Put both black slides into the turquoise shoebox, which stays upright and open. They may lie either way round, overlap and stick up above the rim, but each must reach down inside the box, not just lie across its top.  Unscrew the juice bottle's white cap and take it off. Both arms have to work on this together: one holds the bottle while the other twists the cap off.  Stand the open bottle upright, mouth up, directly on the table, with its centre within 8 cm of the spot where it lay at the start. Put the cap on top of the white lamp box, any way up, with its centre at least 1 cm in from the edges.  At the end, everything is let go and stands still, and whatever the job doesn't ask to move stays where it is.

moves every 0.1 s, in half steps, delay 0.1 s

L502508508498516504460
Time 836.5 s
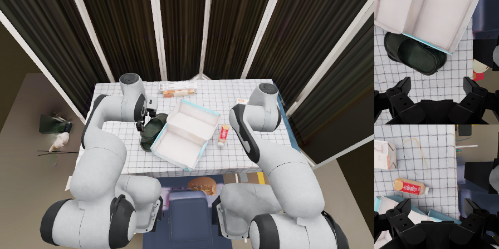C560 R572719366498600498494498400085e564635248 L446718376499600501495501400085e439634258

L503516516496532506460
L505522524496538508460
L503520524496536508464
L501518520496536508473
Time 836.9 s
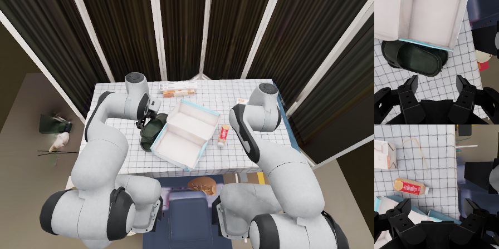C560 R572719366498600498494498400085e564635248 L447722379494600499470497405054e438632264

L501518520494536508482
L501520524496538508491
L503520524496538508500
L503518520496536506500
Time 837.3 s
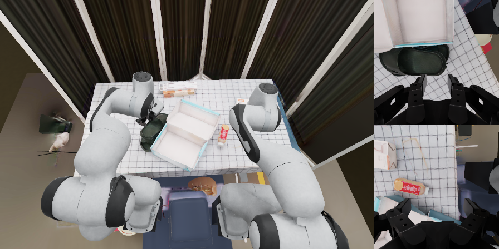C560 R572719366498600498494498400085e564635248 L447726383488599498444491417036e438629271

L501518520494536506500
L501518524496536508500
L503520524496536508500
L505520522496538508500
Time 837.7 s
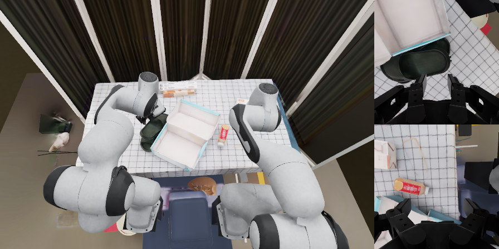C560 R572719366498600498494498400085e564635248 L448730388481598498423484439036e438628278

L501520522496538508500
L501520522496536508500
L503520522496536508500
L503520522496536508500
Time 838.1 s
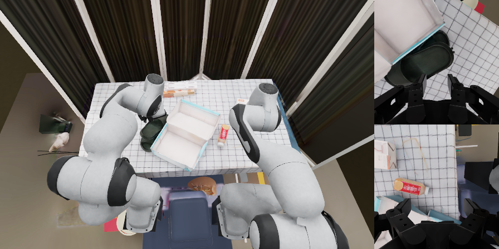C560 R572719366498600498494498400085e564635248 L448734391476597500411478460036e438627283

L503518522496538508500
L503520522496538506500
L503520522496536506500
L501520522496536508500
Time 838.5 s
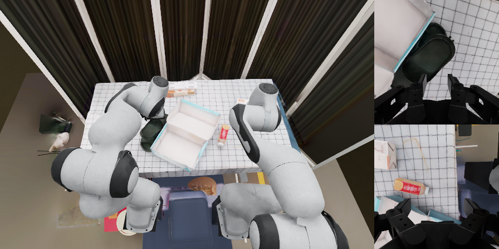C560 R572719366498600498494498400085e564635248 L449737396472596505405473487036e439626288

L501520522496538508500
L503520524496536508500
L501520522496536508500
L503520522496538508500
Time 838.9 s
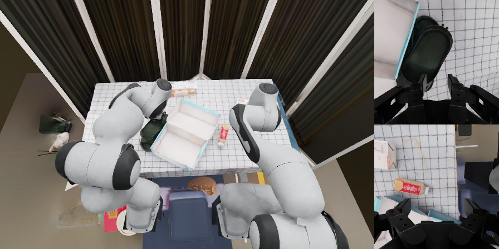C560 R572719366498600498494498400085e564635248 L449741400468594509407467514036e440626292

L505520522496536506500
L501514514498520504500
L499512512498518504500
L501510512498524506500
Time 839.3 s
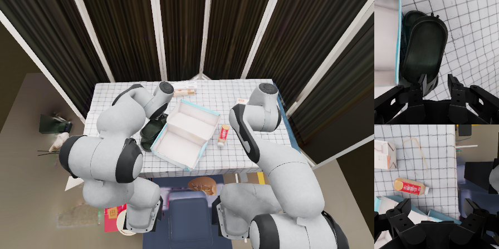C560 R572719366498600498494498400085e564635248 L450744403467593514413464533036e441626296

L503514514498522504500
L502512508498512502500
L500506508498512502500
L499506510498518504500
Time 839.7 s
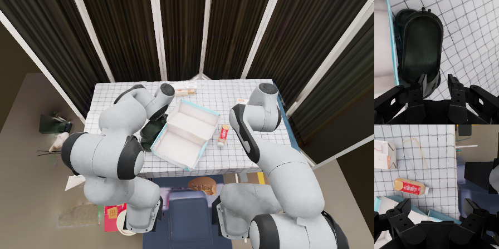C560 R572719366498600498494498400085e564635248 L450746405466593516419463545036e442626298

L501510514498520504500
L501514512498518504500
L502508508500508502500
hold
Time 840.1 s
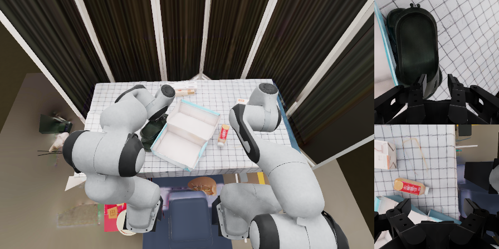C560 R572719366498600498494498400085e564635248 L451748407466592519425462554036e442627300

hold
hold
hold
L490528507498500502500
L481554513
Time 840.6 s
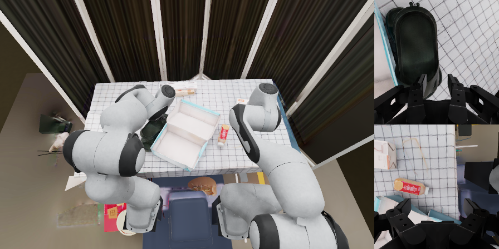C560 R572719366498600498494498400085e564635248 L450749407466592518425461554036e443627303

L479566517498498504500
L487542513
L491522510
L492522508
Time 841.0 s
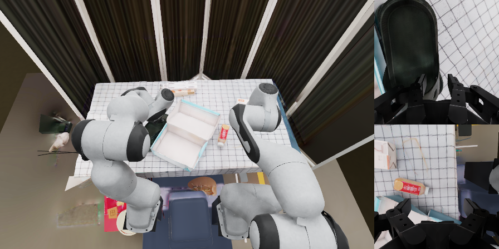C560 R572719366498600498494498400085e564635248 L447759409464592517426460554036e444629311

L488530505
L490526505
L494514506
L494510504
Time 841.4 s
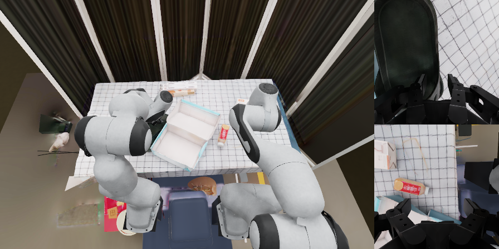C560 R572719366498600498494498400085e564635248 L445764410464592517426461554036e445630315

L494514504
L494516504
L494514504
L496510504
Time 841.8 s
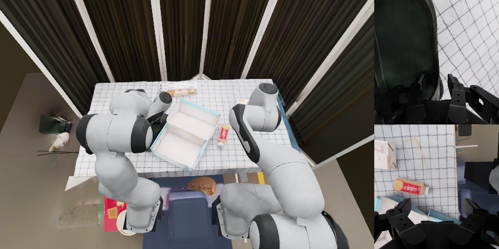C560 R572719366498600498494498400085e564635248 L444767411464592517426461554036e445630317

L498504502
hold
hold
hold
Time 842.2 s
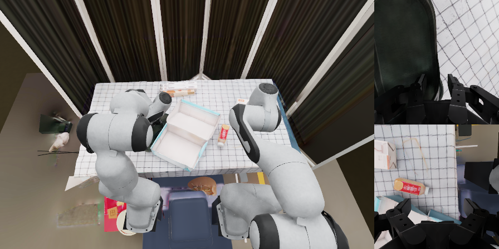C560 R572719366498600498494498400085e564635248 L444767411464592517426460554036e445630318

L500500500500500500464
L500500500500500500464
L500500500500500500467
L500500500500500500477
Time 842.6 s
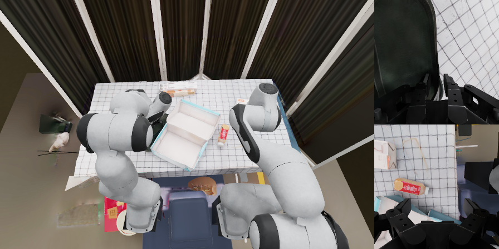C560 R572719366498600498494498400085e564635248 L444767411464592517426461554014e445630318

L500500500500500500486
L500500500500500500493
L500494500500500500494
L500490500500500500494
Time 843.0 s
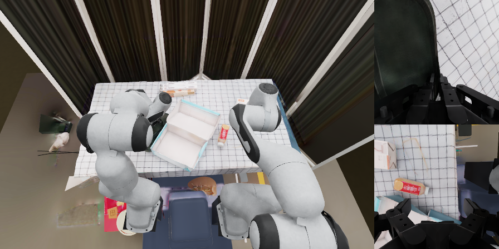C560 R572719366498600498494498400085e564635248 L444767411464592517426461554006e445630317

L490462505500500500494
L479438509
L475414509
L482412505
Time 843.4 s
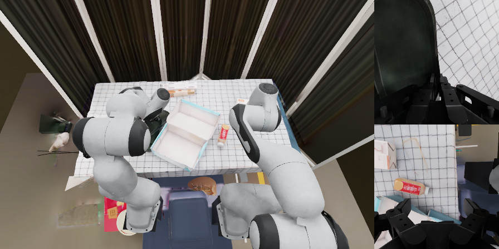C560 R572719366498600498494498400085e564635248 L440756413464591518426460554006e443629311

L492410502
L494404502
L500440498
L502482496
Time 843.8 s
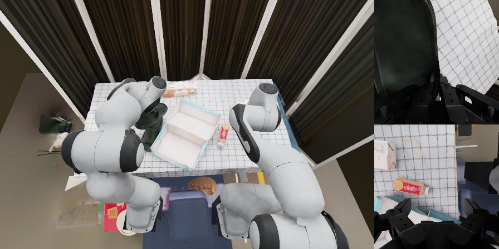C560 R572719366498600498494498400085e564635248 L438738414463591518426460553006e441627301

L504514496
L502506500
L500494502
L500496500
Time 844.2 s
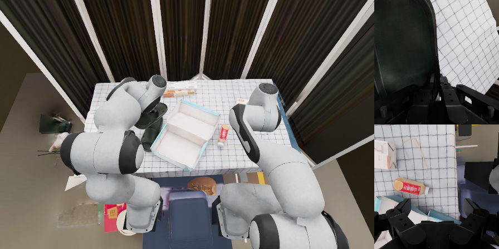C560 R572719366498600498494498400085e564635248 L439740414464592518426460554006e441627300

hold
hold
L515502479506486500494
L530504460514470501494
L543502444520466503494
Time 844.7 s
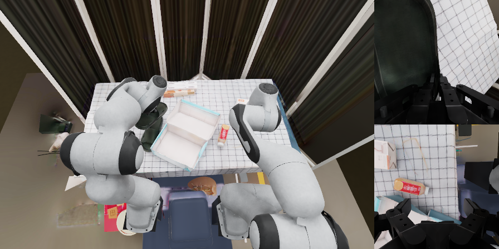C560 R572719366498600498494498400085e564635248 L442741410462591518420458543006e441627298

L539500446520468503494
L533502452518468503494
L533504452518466501494
L537502452520466503494
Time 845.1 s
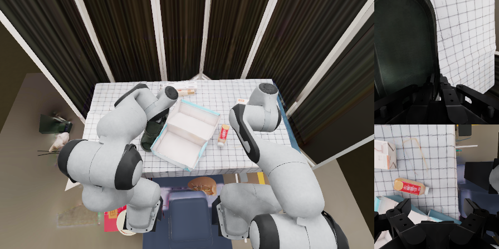C560 R572719366498600498494498400085e564635248 L449741400456588520413453516006e442626291

L535502450520466503494
L535502450518468503494
L537504450518468501494
L537502450518466501494
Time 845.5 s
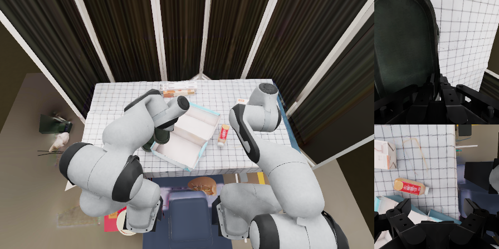C560 R572719366498600498494498400085e564635248 L457742390450584520414451488006e443627286

L537502448518466503494
L535502450518466503494
L537504450518466501494
L537504450518466501494
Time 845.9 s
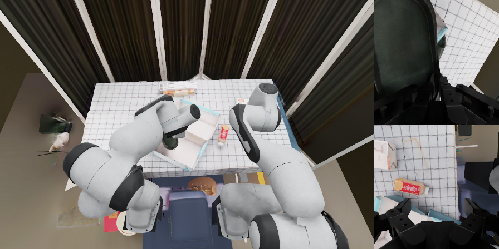C560 R572719366498600498494498400085e564635248 L464743380444581518421454460006e445627284

L535504450518466503494
L537502450518466503494
L539504450518466501494
L539504450518466501494
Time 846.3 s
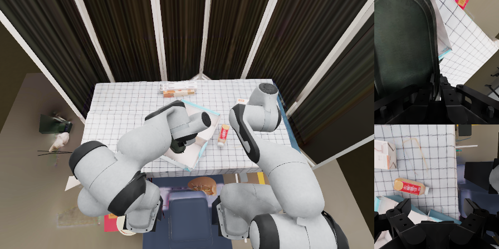C560 R572719366498600498494498400085e564635248 L473744368438577514437462432006e448627284

L537504450518466503494
L539510450516466503494
L539514450516466501494
L531536458514474501494
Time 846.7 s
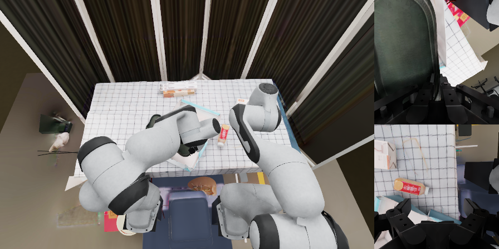C560 R572719366498600498494498400085e564635248 L479746359435576508454470416006e451627288

L522554467510482503494
L516560475506486502494
L511562489502494500494
L506554498
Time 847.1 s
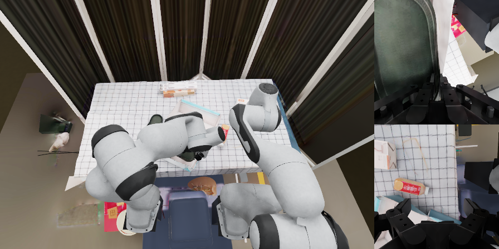C560 R572719366498600498494498400085e564635248 L483757353433574506463473411006e455628297

L502552498
L500540496
L502530498
L502522500
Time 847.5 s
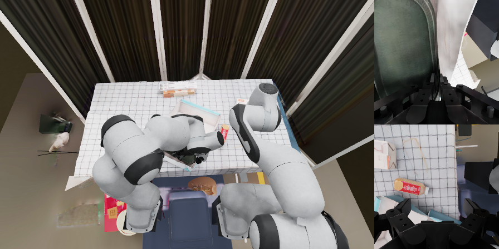C560 R572719366498600498494498400085e564635248 L483767353434575506462474411006e459629306

L502524500
L500520502
L500516502
L500514502
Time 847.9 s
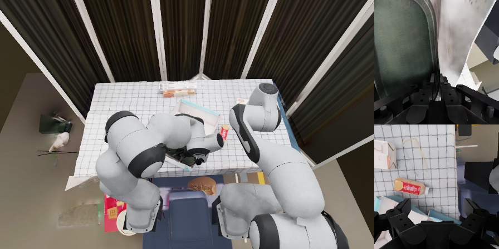C560 R572719366498600498494498400085e564635248 L483770353434575506463474411006e460630310

L502514500
L502514500
L500510502
L500506502
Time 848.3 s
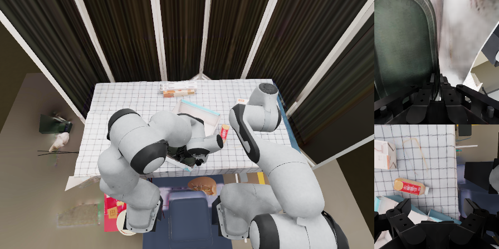C560 R572719366498600498494498400085e564635248 L484773353434575506462474411006e461631312

hold
hold
hold
hold
L502498500500500500521
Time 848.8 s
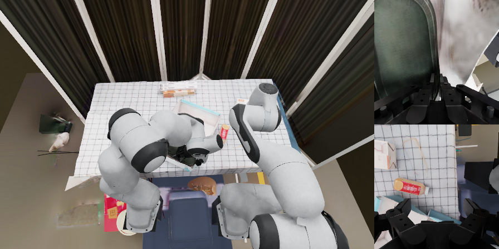C560 R572719366498600498494498400085e564635248 L484773353434575506462474411006e461631313

L504494500500500500521
L526462498500500500520
L549432493500498500511
L540400496498502500500
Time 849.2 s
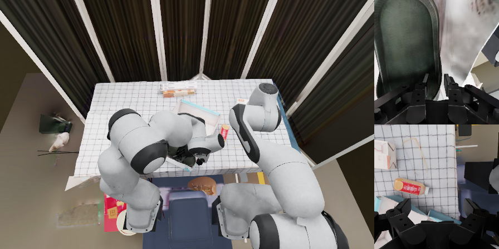C560 R572719366498600498494498400085e564635248 L489767353434575506463475411027e460630308

L514394503494506500500
L474432527484514493500
L459470544477522489500
L464502530483514491500
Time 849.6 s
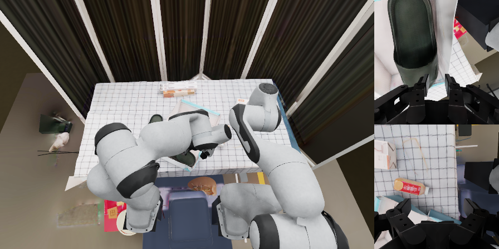C560 R572719366498600498494498400085e564635248 L487751358437578506452468418027e455627295

L466504532485516491500
L468494538481526489500
L468494532486516491500
L462498534485514491500
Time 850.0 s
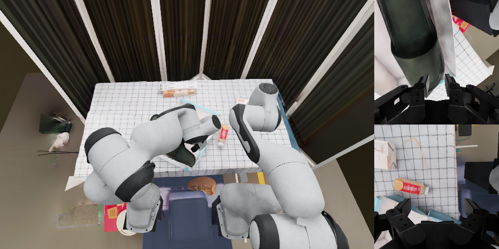C560 R572719366498600498494498400085e564635248 L480751366443582504441463428027e452627293

L468500534479524491500
L470496532486514491500
L464496536486514491500
L470496536481526491500
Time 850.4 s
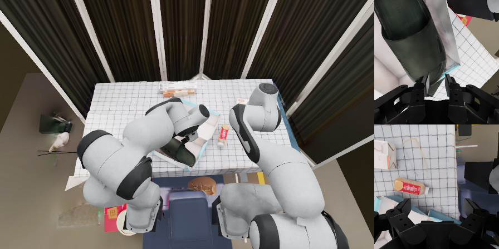C560 R572719366498600498494498400085e564635248 L474750372448585501430458442027e449627293

L470496530485516491500
L464496538485514491500
L470498536481524491500
L474498533486516491500
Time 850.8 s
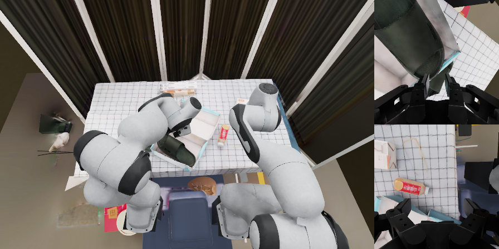C560 R572719366498600498494498400085e564635248 L468750380453588498420456459027e448627295

L468498538485514489500
L470500536479524489500
L474500533485514491500
L466506536484514493500
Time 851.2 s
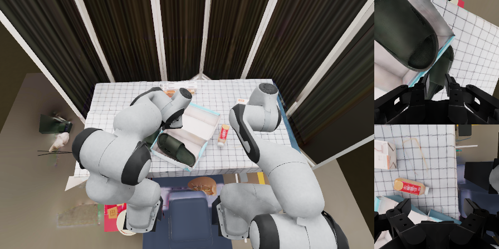C560 R572719366498600498494498400085e564635248 L459749388459591492413458473027e447627300

L472510536479524491500
L474506533485516491500
L468512538485514491500
L474520535483524489500
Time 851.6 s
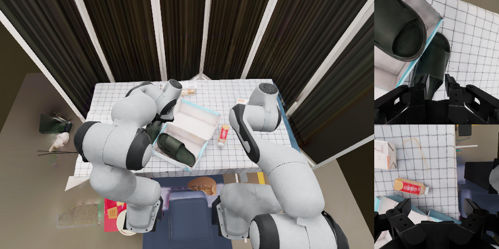C560 R572719366498600498494498400085e564635248 L453752395462592486408461494027e447628309

L476518531485516491500
L466526536485512491500
L476526531485518491500
L476530535485516491500
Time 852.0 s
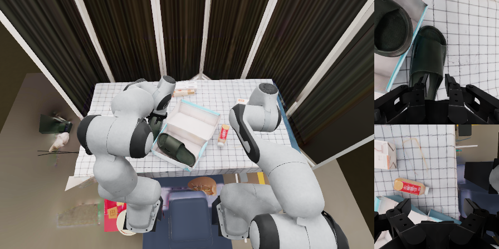C560 R572719366498600498494498400085e564635248 L448756401465592481406466507027e446630317

L476526531486512493500
L485518521490510493500
L491516514492508496500
L489514511494506496500
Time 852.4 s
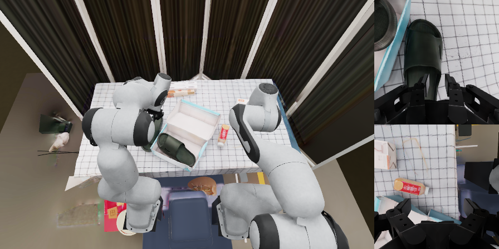C560 R572719366498600498494498400085e564635248 L444761406467591477406470517027e446633325

L491512512494506496500
L493510512496506496500
L494510508496504498500
L496510508496504498500
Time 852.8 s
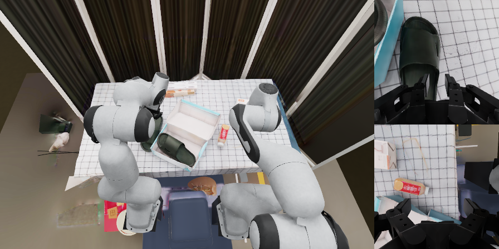C560 R572719366498600498494498400085e564635248 L442763408468591475406473521027e446635329

L495508510496504498500
L496504508
L496502502
hold
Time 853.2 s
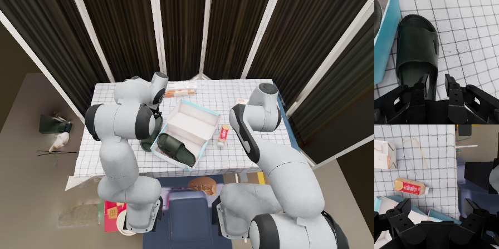C560 R572719366498600498494498400085e564635248 L441765410468591474406474523027e445636331

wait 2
L490528491498502498509
L483552485500502498509
L479566485502502500506
L488540491
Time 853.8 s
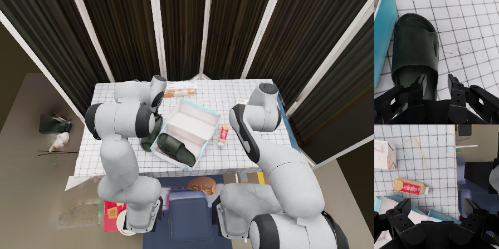C560 R572719366498600498494498400085e564635248 L438773407468591474406474525036e445637333

L492522496
L492522496
L488530493
L492528494
